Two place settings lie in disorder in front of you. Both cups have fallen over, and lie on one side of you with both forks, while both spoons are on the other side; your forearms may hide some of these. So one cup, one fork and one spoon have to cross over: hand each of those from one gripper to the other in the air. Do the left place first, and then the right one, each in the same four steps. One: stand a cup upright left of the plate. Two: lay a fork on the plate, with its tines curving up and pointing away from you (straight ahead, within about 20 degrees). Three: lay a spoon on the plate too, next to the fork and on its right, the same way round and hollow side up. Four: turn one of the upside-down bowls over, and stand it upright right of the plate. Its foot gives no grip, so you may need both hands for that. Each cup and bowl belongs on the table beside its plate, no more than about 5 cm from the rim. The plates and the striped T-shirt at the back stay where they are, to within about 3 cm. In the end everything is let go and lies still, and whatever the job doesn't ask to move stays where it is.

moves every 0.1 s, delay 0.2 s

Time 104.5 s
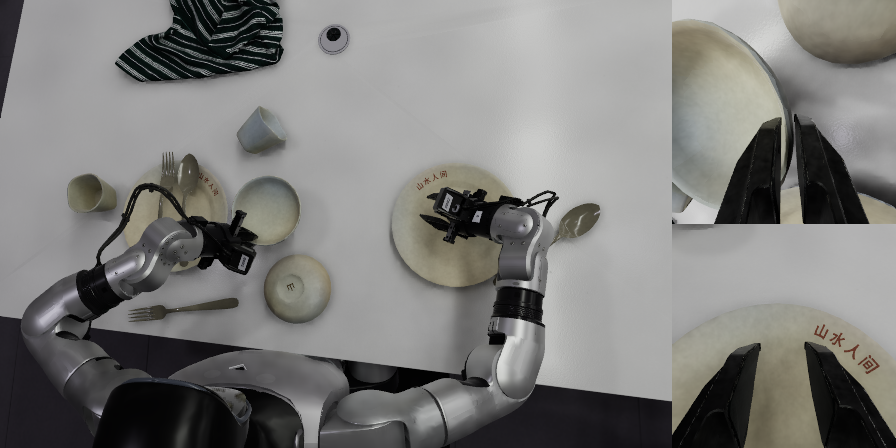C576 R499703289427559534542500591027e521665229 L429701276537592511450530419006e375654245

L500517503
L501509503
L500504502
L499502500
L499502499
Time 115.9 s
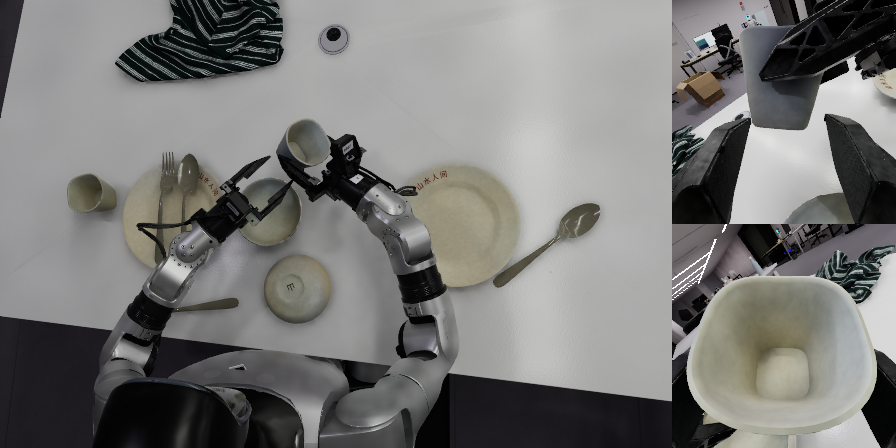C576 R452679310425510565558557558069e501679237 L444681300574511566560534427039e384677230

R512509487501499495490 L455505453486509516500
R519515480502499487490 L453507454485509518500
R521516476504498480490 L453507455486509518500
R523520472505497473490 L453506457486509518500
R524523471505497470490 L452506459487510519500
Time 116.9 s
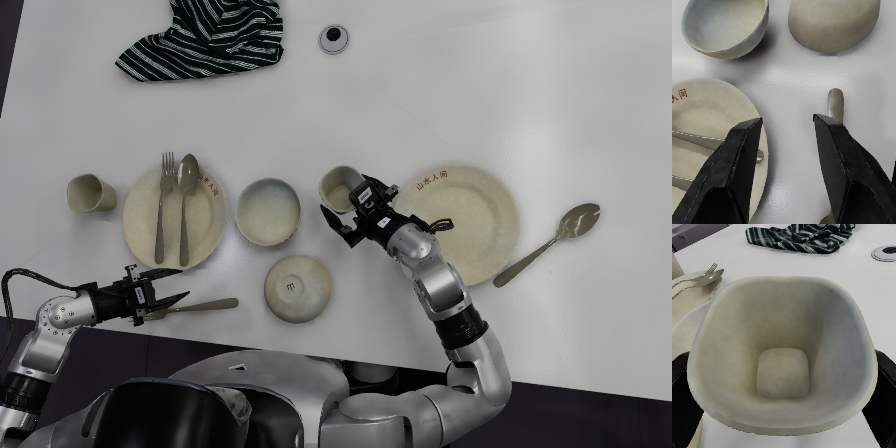C576 R467691293434542562573518566069e515674224 L401692258563573526520517404030e367644202

R506532497502500488490 L467519475495504510500
R505528500501501494490 L480514485497501506500
R505524500500501497490 L489508490497500503500
R504516500 L495503495
R504510500 L495503496
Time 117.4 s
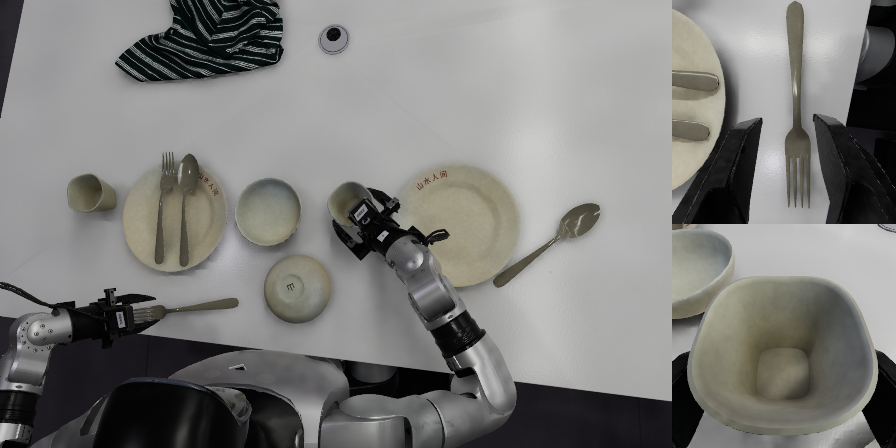C576 R469703291441552562573502568069e516674222 L388698248552584516510513401030e368643198

R503507500 L496502496
R503506499 L495502496
R503506499 L497501498
R503506499 L497500500
R503506499
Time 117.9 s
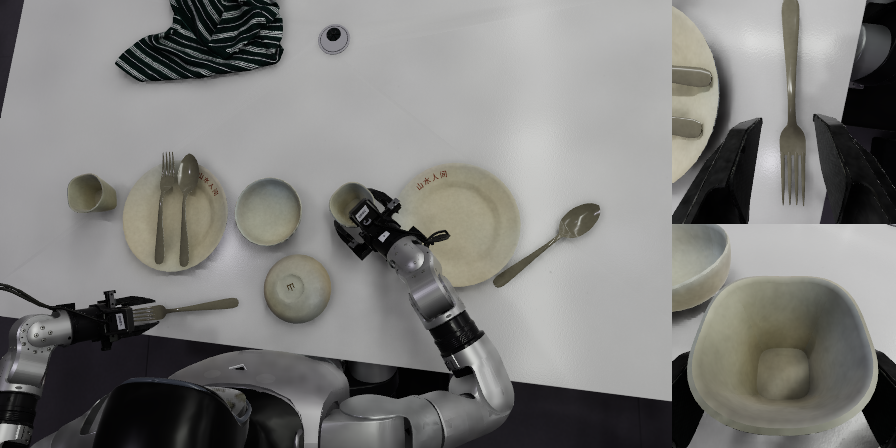C576 R469704291441551562573502568069e516675222 L387699247551585515511512401030e368643197

R503505499
R503505498
R502505498
R502504499
R502504499
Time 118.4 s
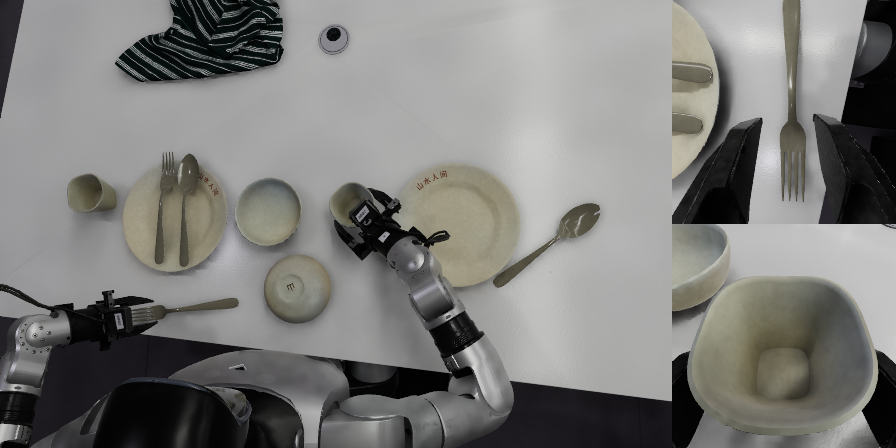C576 R469704291441551562573501568069e516675221 L387699247551585516511511401030e368643197

R501503499
R501502499
R501502499
R501502499
R501502499
R501502499
R501502499
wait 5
R501502499499501499514 L504509500
R501501499499501499510 L508517500
R500501499499501499508 L513527501
R495488505505499503500 L517532501
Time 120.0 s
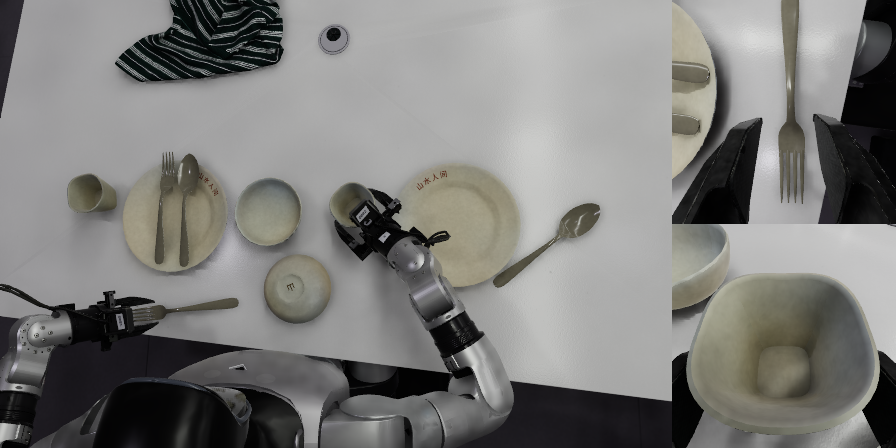C576 R470707290442554561574502567073e516675221 L387700247550585515511511401030e368643198

R502482497505498503500 L516529501
R511479489503499502500 L514525499
R520472477505496500460 L509515497498500500470
R522464471508493500460 L505508497498500500470
R499457478517485498473 L503503497499500499483
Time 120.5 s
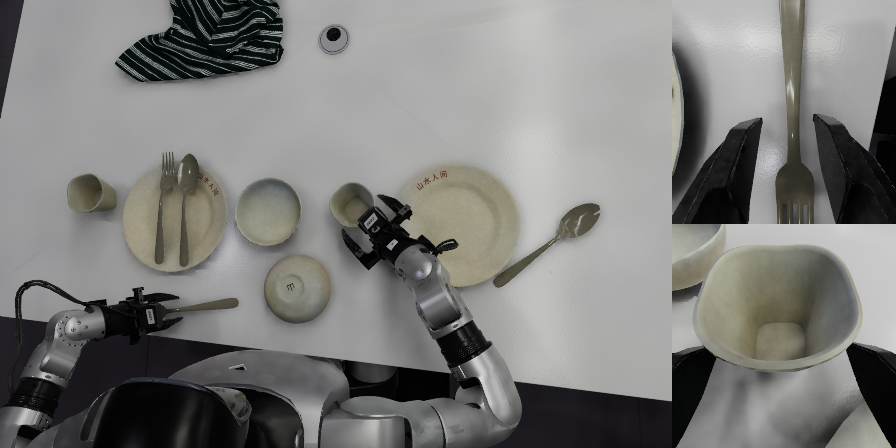C576 R474705286443555562574501567071e518672218 L392710249550585516511512401023e368648201

R474451489524479497492 L502502498500500499492
R457456497528475496500 L502502498499500499492
R456466497527475494500 L502502499499500500492
R454474498524476494500 L501492498
R453477498523477494500 L498481497
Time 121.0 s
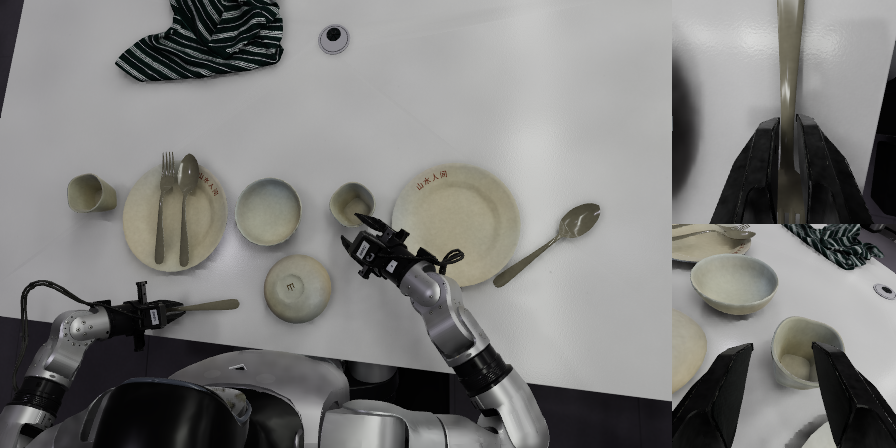C576 R468687280430541558554477581037e523666213 L393711249550585515510512401008e368649201

R457484500517482495500 L504467508505503500492
R462491501511487496500 L513456524513507499492
R479498502504495497500 L527457539517511499492
R493504501 L536461547519513499492
R500504500 L542468551520514499492
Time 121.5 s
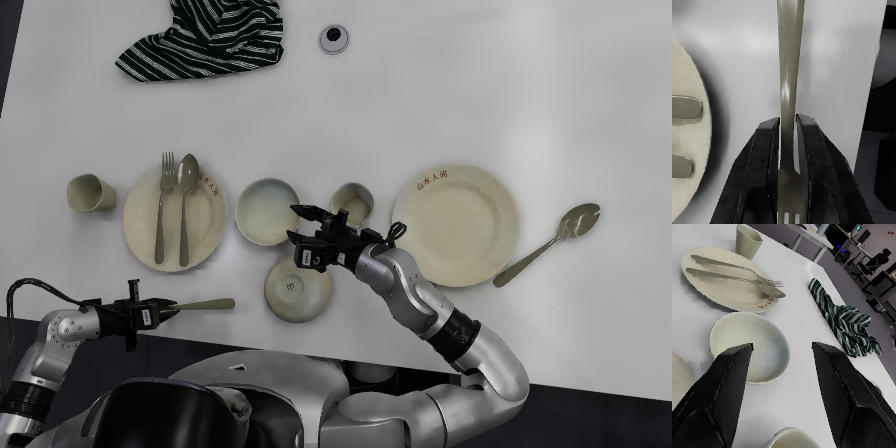C576 R449677281417531546527450582037e519669226 L395702251550585517506516401008e367645202

L544475547519513499492
L543480546518513499492
L543485543515512499492
L539492538511511499492
L535496536510510501492
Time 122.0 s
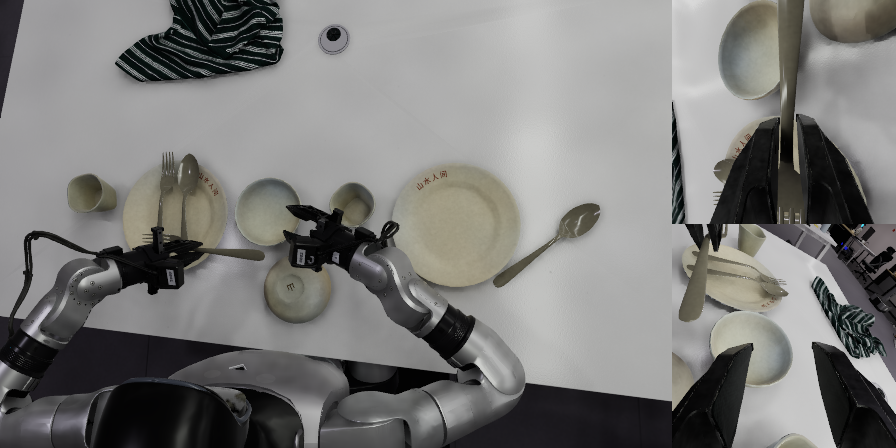C576 R448678281417532546526450583037e518669227 L415686275557575533485549414008e365644219

L525496531507506503492
L520494528505504503492
L508496517503501503492
L502497509
L498497504
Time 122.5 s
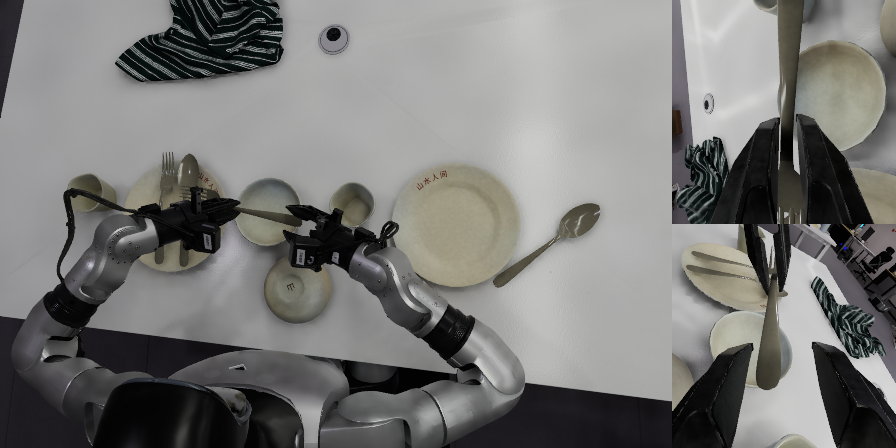C576 R448678281417532546527450583037e518670227 L430683288563570535476559423008e370655236

L500494504
L500493504
L501493503
L501494503
L500495503
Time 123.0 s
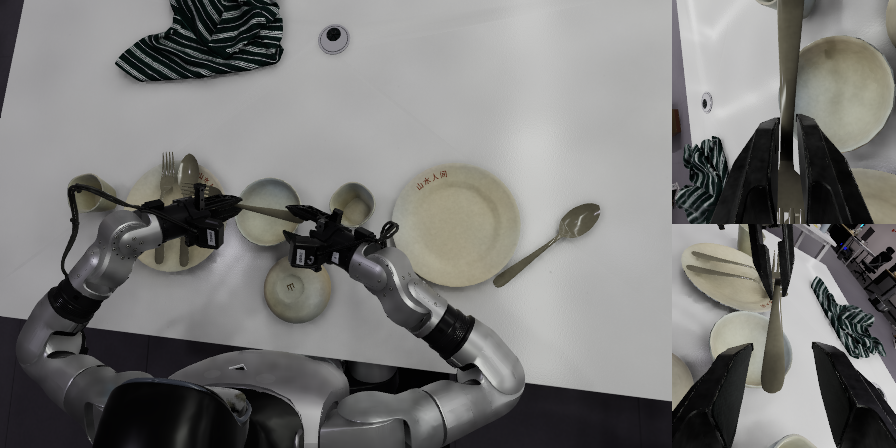C576 R448678281417532546527450583037e518670227 L430684289561571535476559423008e371656237

L500496502
L500498501
hold
hold
hold
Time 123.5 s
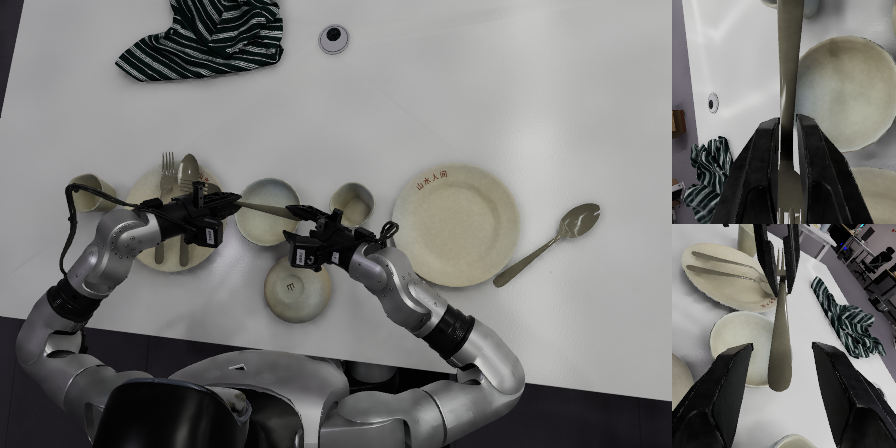C576 R448678281417532546527450583037e518670228 L430683290562570536475561424008e371655238

R493503503500501499500
R485507506500502499500
R478511511500504498500
R477516515499505497500
R479516515499504497500
R483516513499503497500
R492511508499502498464
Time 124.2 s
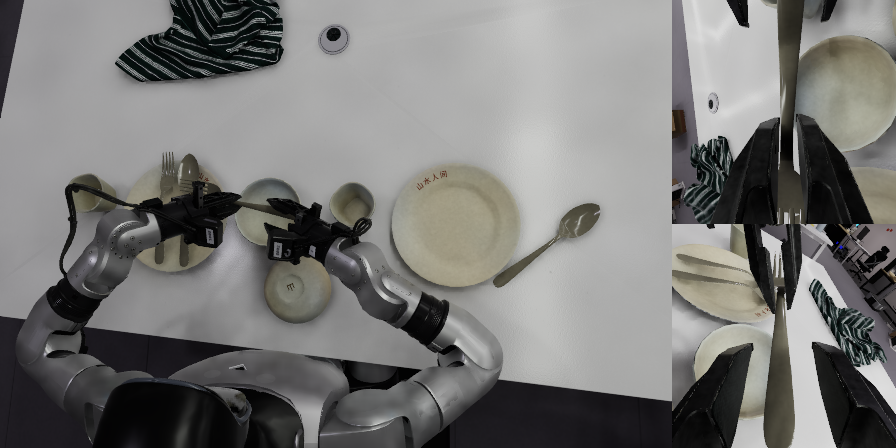C576 R439680285419532549529449581037e512673234 L430683290562570536475561424008e371655238

R498506504499501498464
R501503502500501499479
R501502501500500499487
R501502501500500499487
R501502501500500499487
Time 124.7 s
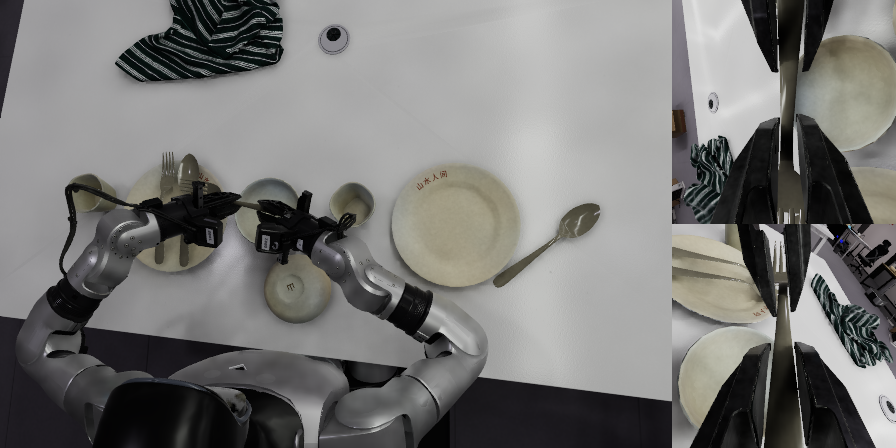C576 R436683288420534550529449581014e508674237 L430683290562570536475561424008e371655238

R501502501
R501502501
R501502501
R501502501
R501502501
R501502501
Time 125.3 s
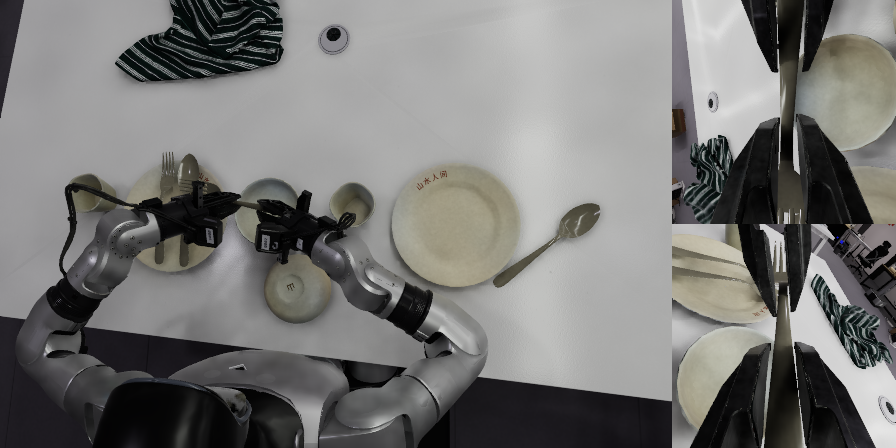C576 R436683288420534550529449581014e508674237 L430683290561570536476561424008e371655238

R501501500
R501501500
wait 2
L501500499500500500516
L501500499500500500516
L500500500500500500512
R497495499
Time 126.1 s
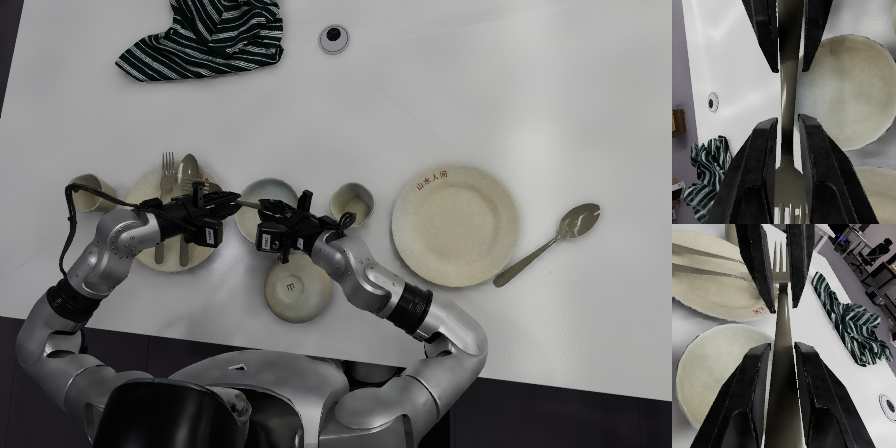C576 R437684288421536550529449581014e508674237 L430683290562570536475561425016e371655238

R497495499
R498496499
R499498500
L491491495
L484482490
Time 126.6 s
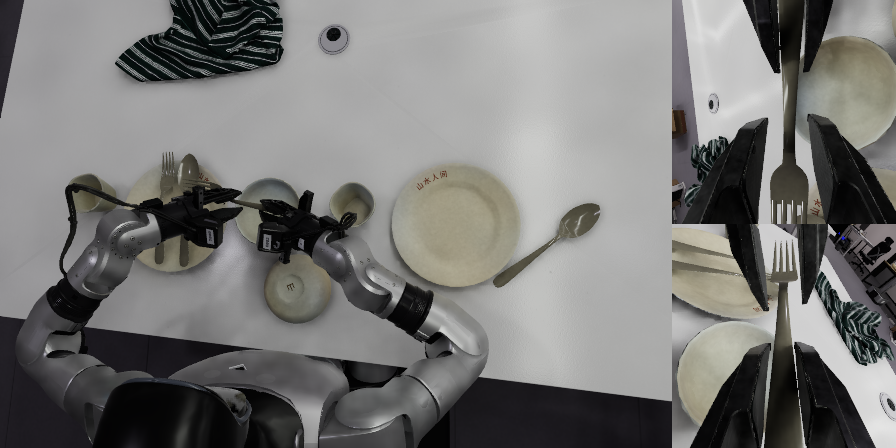C576 R436684288421535550528449581014e509674237 L430683290562570536475561425023e371655237

L477474485495493493500
L476469486492485485500
R511500506499503502490 L471470493490478480500
R521502511498506503490 L471470501490475477500
R541506515495515505490 L470473506492479481500
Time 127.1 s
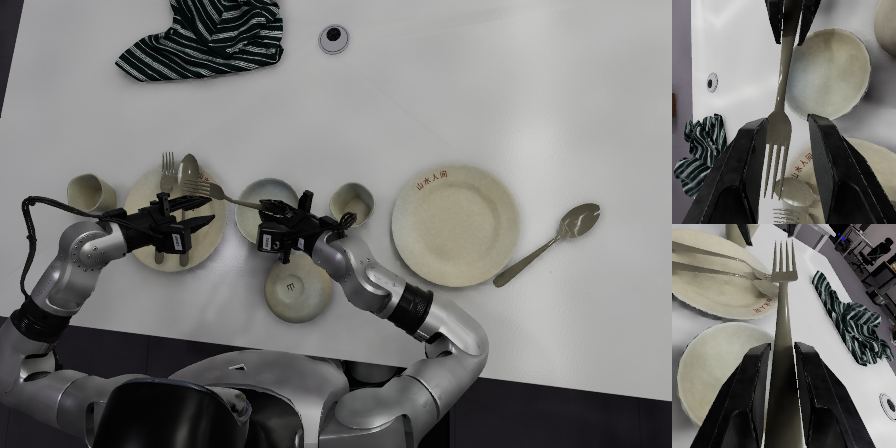C576 R437684288421535550529449581014e509674236 L419676286561569539490555417023e367648229

R554507516492522508490 L468475509495483485500
R564505512491529510490 L479483507498491492500
R565502506491532512490 L490491503499496496500
R565502500491534512490 L498497500
R564503497491534512490
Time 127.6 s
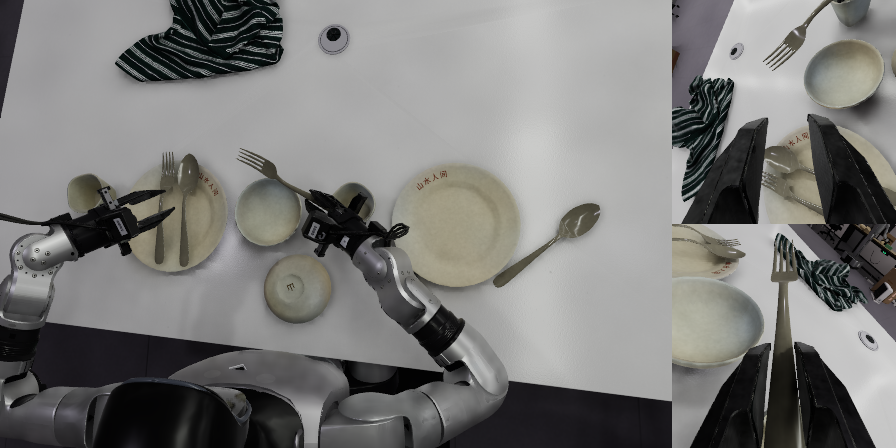C576 R458688292435534569557461573014e514675224 L408667288564560548523545414023e365644221

R563505492491533512490
R562506488490534512490
R559508483490533511490
R557510479490531511490
R550515475491527509490
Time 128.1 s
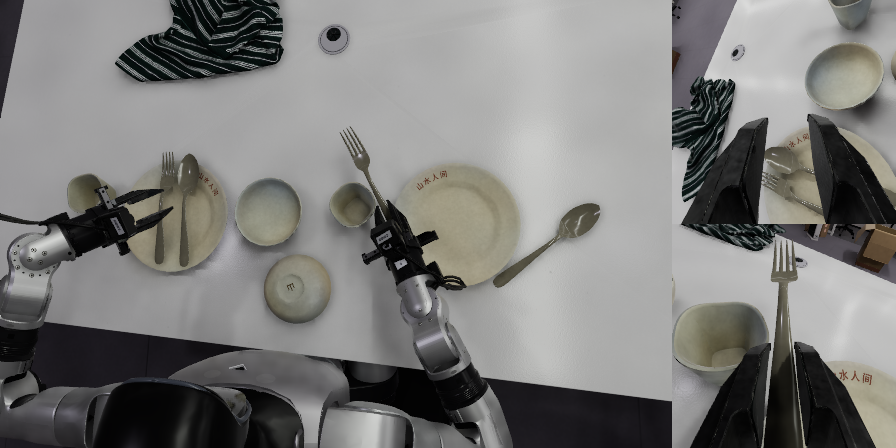C576 R486692288472537589592484535014e514675204 L408666288564559548523545414023e365644221

R544519474492524509490
R527524481495517506490
R515528488497512505490
R506529493497506502490
R500527494497501500490
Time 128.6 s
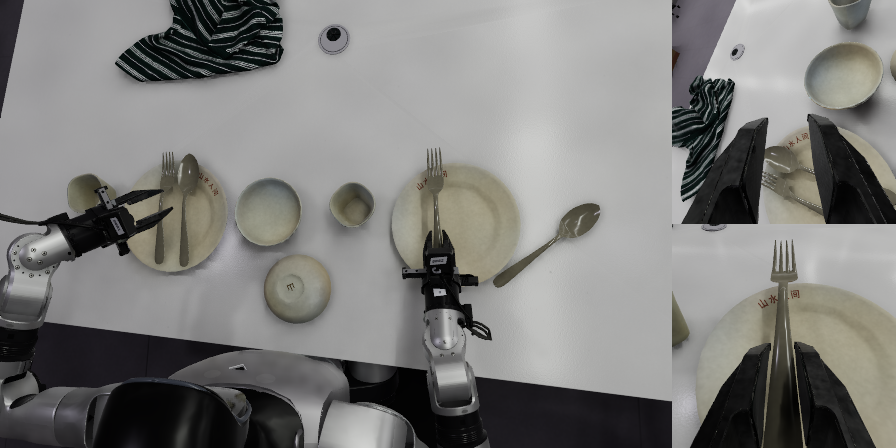C576 R504699278501544590600500499014e508675191 L408667288564560548524544414023e365644221

R498518496
R497511496
R496506496
R496505496
R496505496
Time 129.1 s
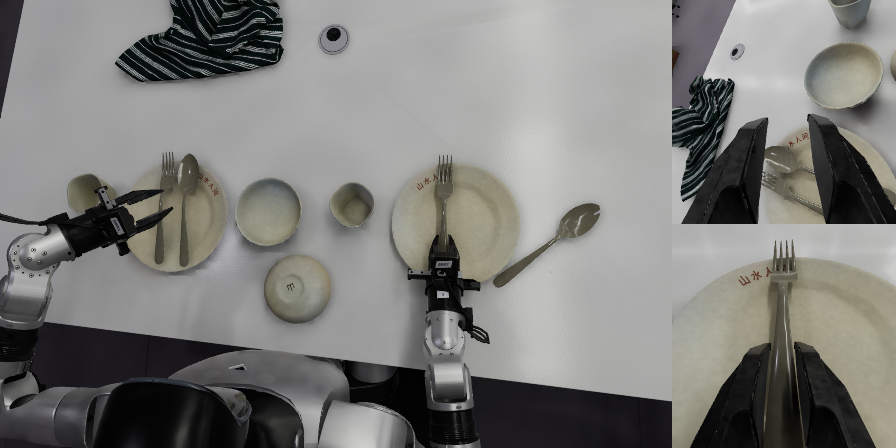C576 R506705277505545589600500494014e505677191 L408667288564560548524544414023e365644221

R496505496
R497505496
R497504497
R498504497
R499504498
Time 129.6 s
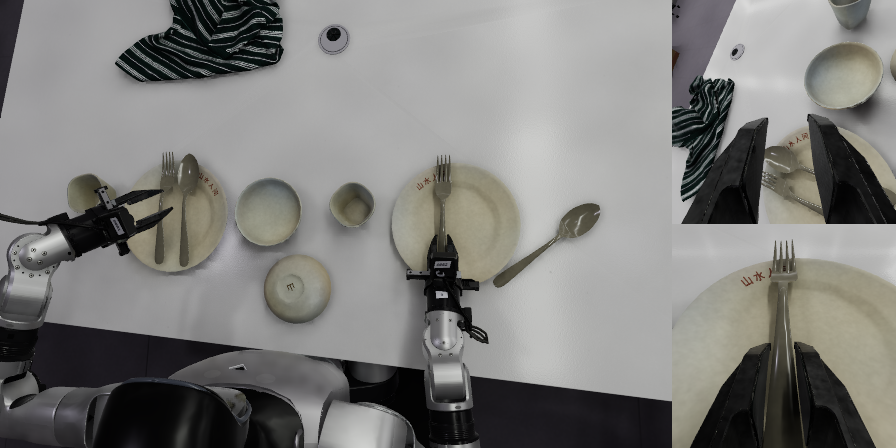C576 R506705277504544589600500495014e505677191 L408667288564560548524544414023e365644221

R500504498
R500503498
R500503498
R500502499
R500501499
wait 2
R501501500500501500516
R501501500500500500516
R500500500500500500512
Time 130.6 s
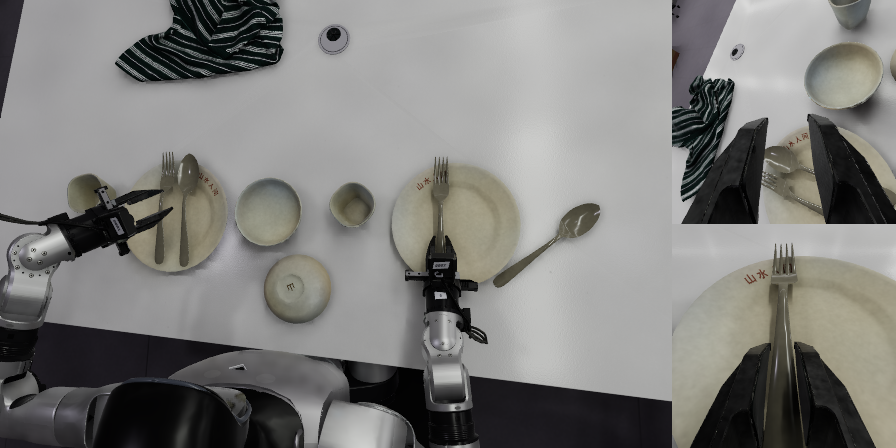C576 R505706277504545589600500496015e505676190 L408667288564560548524544414023e365644221

R501493504503500500500
R501493505503501500500
R501493504503500500500
R501495503
R500487497
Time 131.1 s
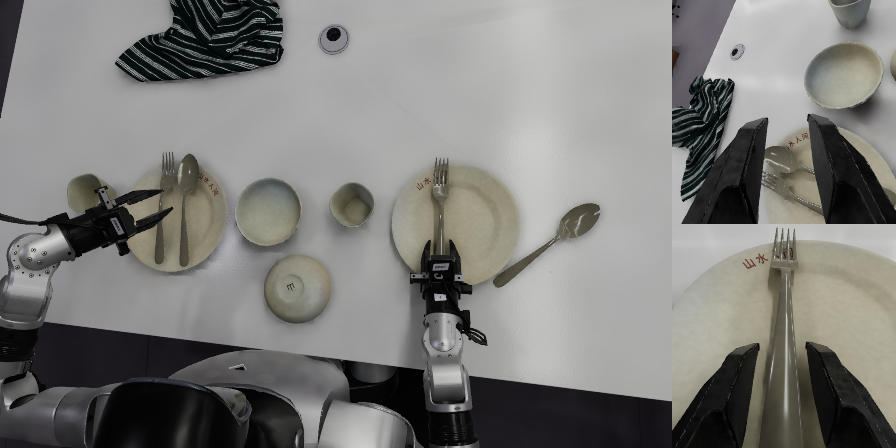C576 R505708276504548588600500496029e505676190 L408667288564560548524544414023e365644221

R500477493
R514471494498510503500
R529471497496520506500
R544481499494528509500
R551491500492531510500
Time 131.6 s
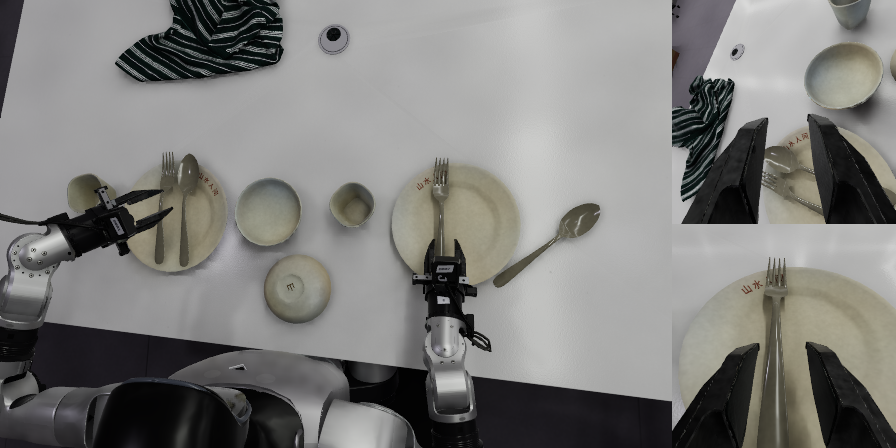C576 R507701275506546588600500493029e506675189 L408667288564560548524544414023e365644221

R555502498491533511500
R556509496490534512500
R556514491490534512500
R554516488490532512500
R538523483492525509500e501501509
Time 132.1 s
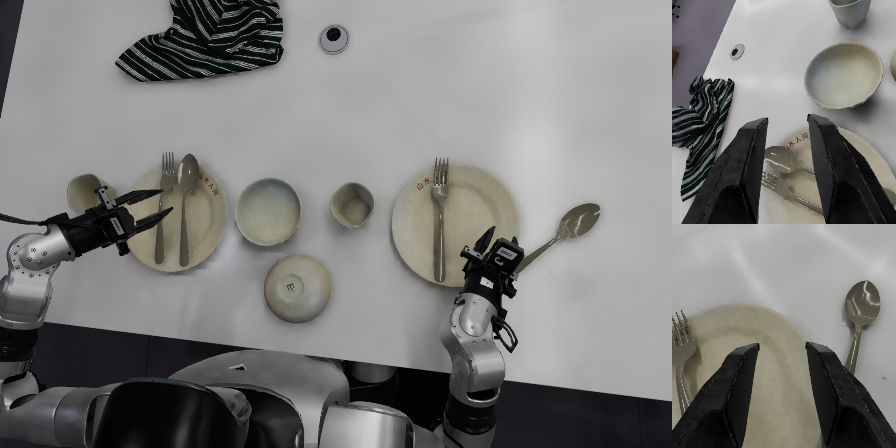C576 R531694276541556572582511444029e507681201 L408667288564560548524544414023e365644221

R521528480494517507500
R508519486497509503500
R502509496499504501500
R500502500
R500502500
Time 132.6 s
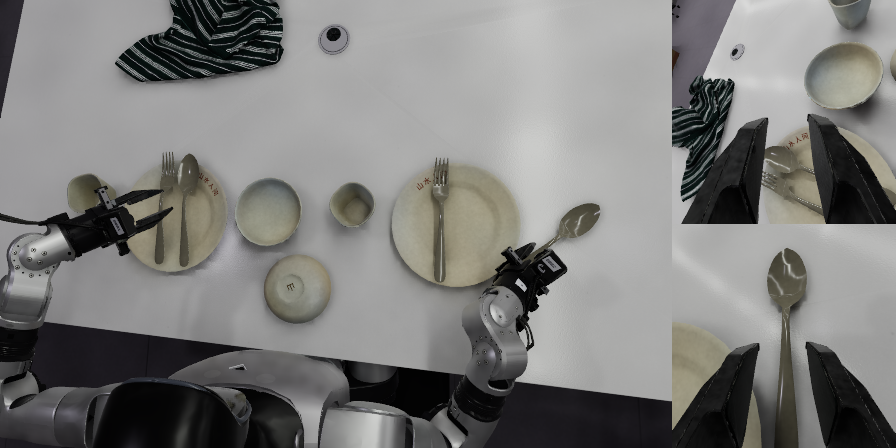C576 R543702269554566552560513421029e506682205 L408667288564560548524544414023e365644221

R499502501
R499502501
R499502500
hold
hold
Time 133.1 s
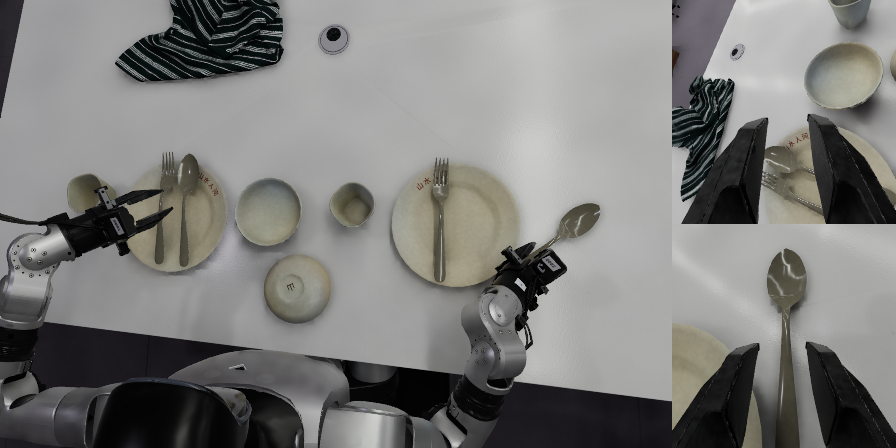C576 R543702269554566552560513421029e506682205 L408667288564560548524544414023e365644221

hold
R506506504
R512512509
R517518514
R521520517
R519519515
R516516512
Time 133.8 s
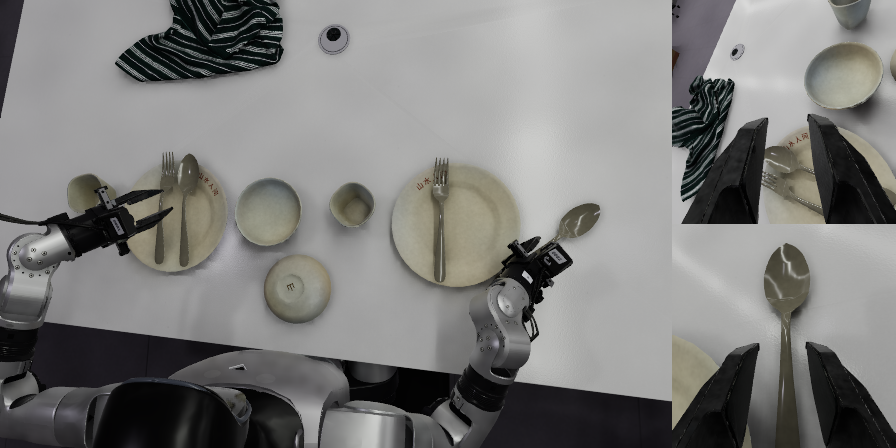C576 R546707272553567552560514421029e507682207 L408667288564560548524544414023e365644221

R510508506500500499471
R506502503500500499471
R501500501500499500486
R501500500499499500492
R500500500499499500492
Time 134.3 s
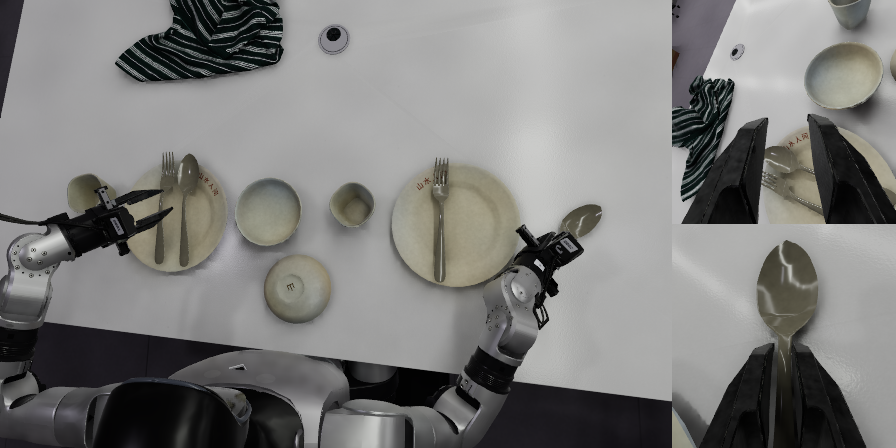C576 R551712276554567552559514421010e509681211 L408667288564560548524544414023e365644221

R500500500499500500492
R499489499
R497479498
R498464509503491499492
R502454520505482497492
